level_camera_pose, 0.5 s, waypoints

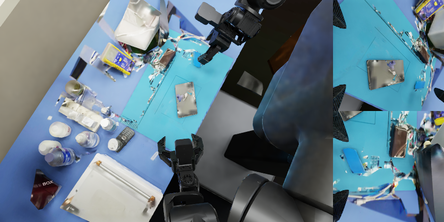R 141 800 390, -32 94 12, 41 2 91, 85. L 43 819 65, -7 71 70, 99 0 10, 95. Camera 869, 0 98 18, 100 0 0
R535700347468594512541502591085 L511705266493571570599500510095

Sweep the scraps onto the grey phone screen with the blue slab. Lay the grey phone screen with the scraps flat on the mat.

R536699348468594512541502591084
